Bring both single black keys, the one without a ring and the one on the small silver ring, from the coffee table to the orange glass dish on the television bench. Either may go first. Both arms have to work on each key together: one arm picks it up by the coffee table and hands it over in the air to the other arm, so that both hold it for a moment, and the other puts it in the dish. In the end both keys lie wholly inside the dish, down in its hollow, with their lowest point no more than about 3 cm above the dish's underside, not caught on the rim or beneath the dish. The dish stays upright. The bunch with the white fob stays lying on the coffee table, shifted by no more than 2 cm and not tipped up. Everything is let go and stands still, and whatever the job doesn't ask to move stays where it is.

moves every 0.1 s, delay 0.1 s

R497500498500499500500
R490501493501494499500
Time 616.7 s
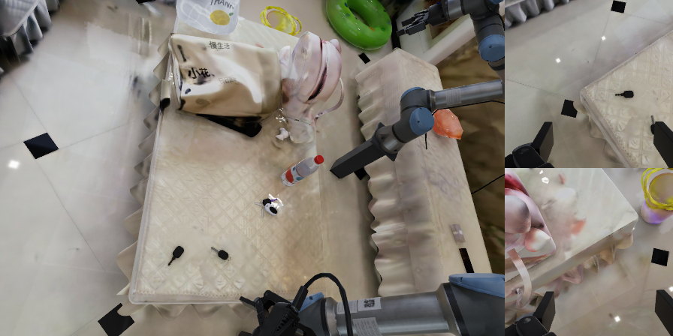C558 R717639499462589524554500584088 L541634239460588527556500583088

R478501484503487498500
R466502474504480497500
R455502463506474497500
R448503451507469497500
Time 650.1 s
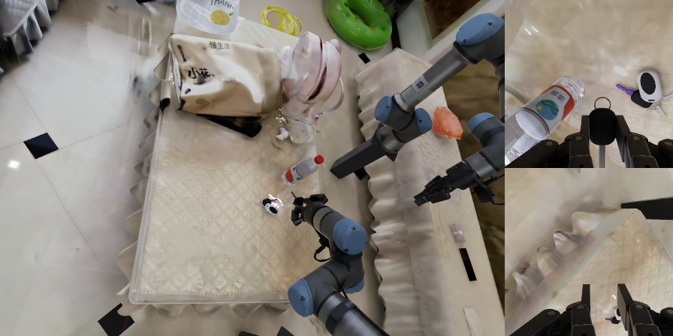C558 R711659320471591469438458434026 L639701327513579559431550448025

L639444503522520486490
L634445486519520485490
L623449472516520484490
L607453463514519485490
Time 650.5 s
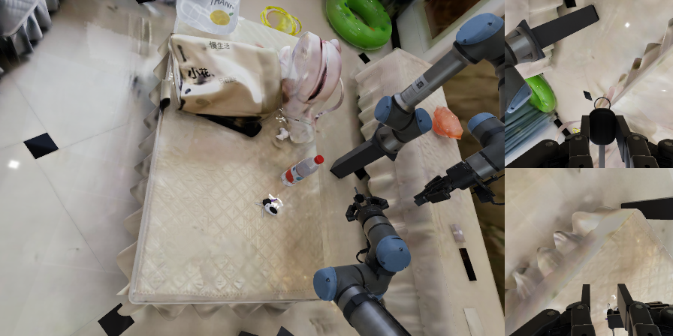C558 R711659320471591469438458434026 L688681325542557570434573481025

L587462460510516487490
L564472464507512490490
L538484476503508494490
L516493489502504497490
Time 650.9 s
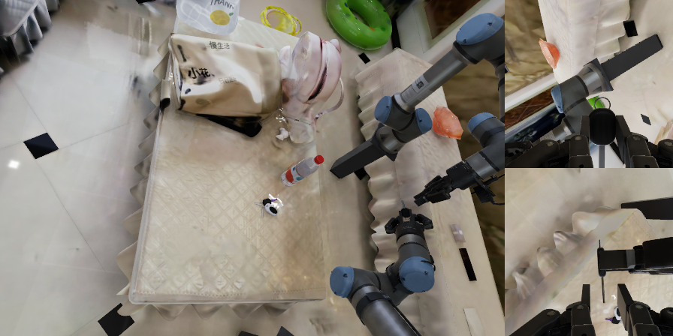C558 R711659320471591469438458434026 L713669312561543567443582500025

L504498497
hold
hold
hold
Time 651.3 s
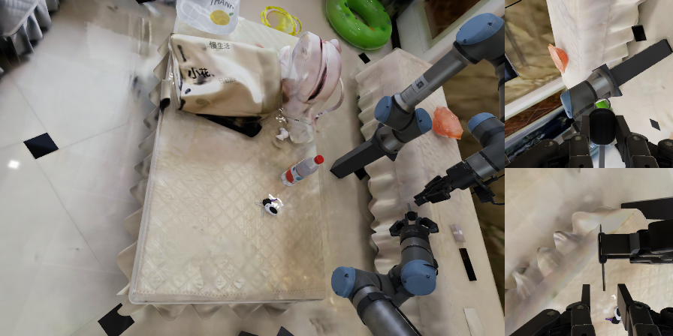C558 R711659320471591469438458434026 L714669311562542566444583501025

L503494503
L506488506
L508480508
L508478508
L506482506
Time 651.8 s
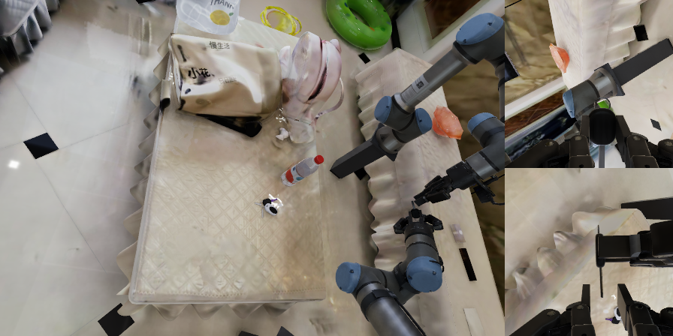C558 R711659320471591469438458434026 L717664314562542566444583500025

L504487505
L502493502
L501495501
L500498500
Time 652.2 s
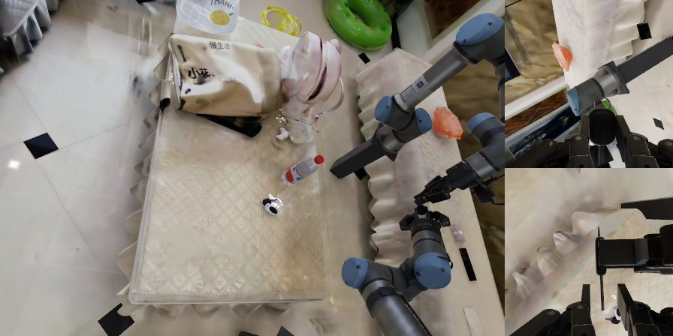C558 R711659320471591469438458434026 L718661315562542566444583500025

hold
hold
R500500500500500500474
R500500500500500500474
R500500500500500500475
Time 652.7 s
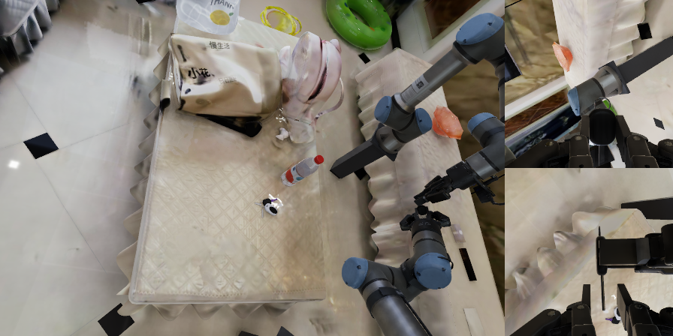C558 R711659320471591469438458434018 L718661315562542566444583501025

R500500500500500500490
hold
hold
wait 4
L500500500500500500516
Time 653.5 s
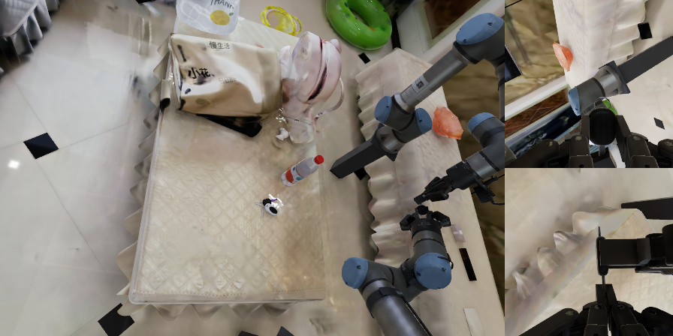C558 R711659320471591469438458434003 L718661315562542566444583501025

L500500500500500500516
L500499500500500500516
L500499500500500500509
L497497497
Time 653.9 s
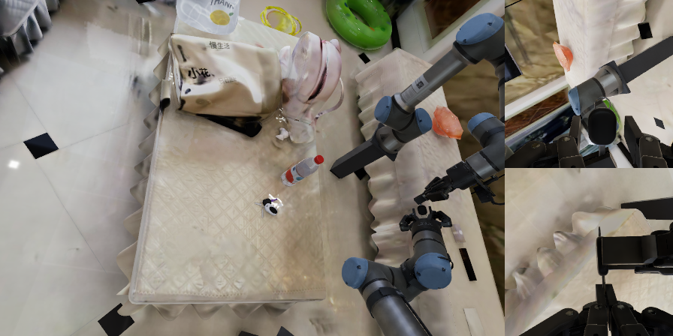C558 R711659320471591469438458434003 L718660315562542566444583501041

L494494494
L487487486
L482481480
L481480478
